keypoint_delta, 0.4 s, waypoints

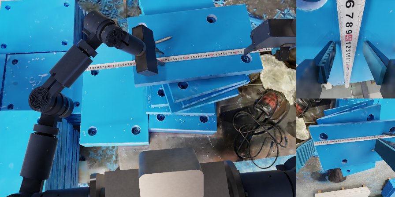R 313 684 359, -17 97 15, -98 -15 -9, 79. L 38 924 453, 49 85 18, -12 -14 98, 35. Camera 1269, -1 95 30, 100 1 0

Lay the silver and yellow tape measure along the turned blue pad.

R500500500504501500496499500 L483450489497499518502504485
